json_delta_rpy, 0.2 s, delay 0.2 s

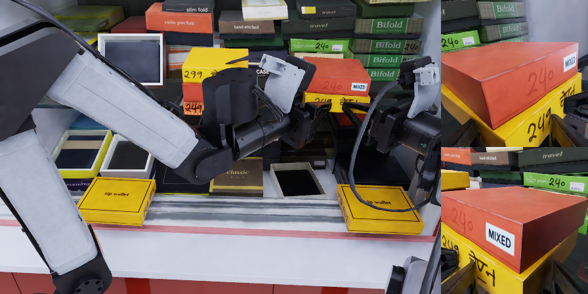R 277 -188 260, 77 64 6, 64 -77 6, 56. L 278 -106 260, 70 -71 7, -70 -70 -9, 52. Camera -277 -4 504, 85 9 -53, 10 -99 0

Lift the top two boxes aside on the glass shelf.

{"right": {"position": {"x": -0.1, "y": 0.0, "z": -0.6}, "rotation": {"roll": 0.0, "pitch": 0.1, "yaw": -0.3}, "grip": 0.56}, "left": {"position": {"x": -0.2, "y": 0.0, "z": -0.6}, "grip": 0.51}}
